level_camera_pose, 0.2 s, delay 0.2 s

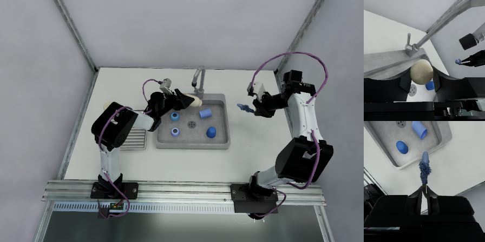R 334 733 473, -48 81 35, 47 -10 88, 11. L 38 791 586, 73 8 68, 52 -71 -47, 52. Camera 931, 1 86 50, 100 -1 0
R584683368452581535547490588011 L510698397573508568552429453052

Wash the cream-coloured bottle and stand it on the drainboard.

R584687362452584525548501588000 L510693398571499570549430449010
